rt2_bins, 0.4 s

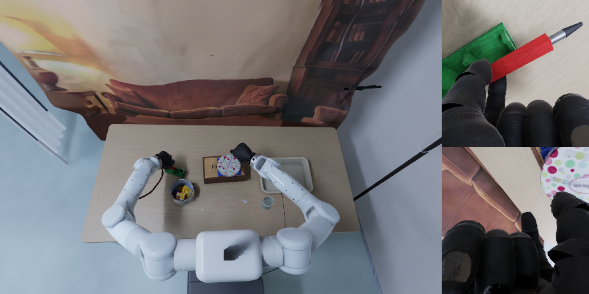R 544 -93 182, 12 40 -91, -84 -45 -30, 32, tips 5 -128 190, 5 -168 193, -6 -135 119, 4 -134 105, 26 -135 103. L 544 309 58, -25 -27 -93, 94 -29 -17, 10, tips 24 141 186, 22 163 182, -2 143 106, 14 142 90, 39 133 86. Camera -103 27 1410, 50 -2 -87, -4 -100 0

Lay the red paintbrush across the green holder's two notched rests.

0 129 118 122 124 111 135 156 128 128 128 128 128 128 128 128 128 128 128 128 128 128 128 128 128 128 128 128 128 252 128 128 128 128 128 128 128 128 128 128 128 128 128 128 128
